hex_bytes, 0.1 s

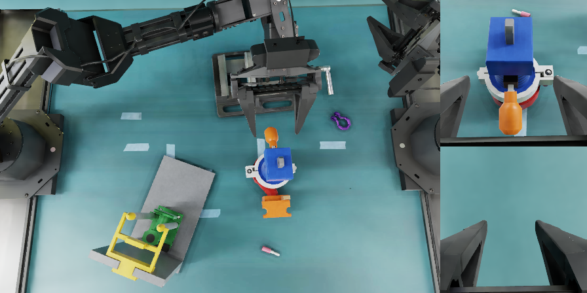R 293 498 378, -64 9 76, 15 -96 24, 41. L 91 521 153, 7 52 -85, -100 2 -7, 71. Camera 673, -2 97 23, 100 2 0

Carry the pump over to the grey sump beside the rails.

80080080080080080077E800800800800800800120
